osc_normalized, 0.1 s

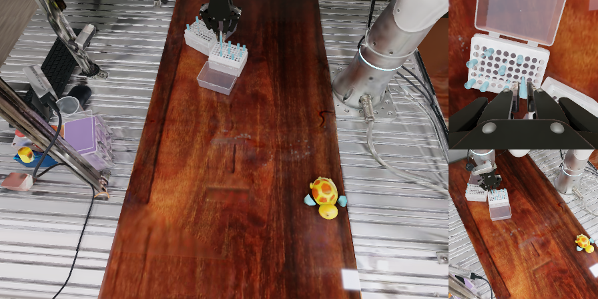R 464 -111 105, -1 0 -100, 100 -8 -1, 9. Camera 399 597 691, 4 -45 -89, -100 -7 0

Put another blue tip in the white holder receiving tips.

[-0.001, 0.001, 0.037, 0.000, 0.000, 0.000, 1.00]
